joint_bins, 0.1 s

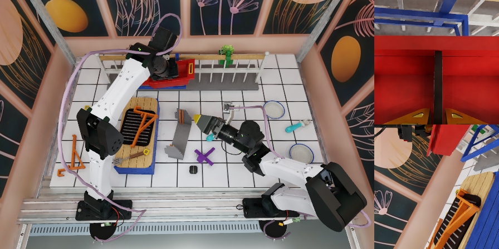R joints 35 67 20 47 -19 55, 264 -52 213, 59 81 -2, 44 -34 -83, 93. L joints -31 120 129 -67 -6 -31, 450 62 239, 51 -17 -84, -2 -98 19, 5. Camera -164 1 945, 48 0 -88, -1 -100 0

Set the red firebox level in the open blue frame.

128 128 128 128 128 128 255 129 128 121 137 125 133 0
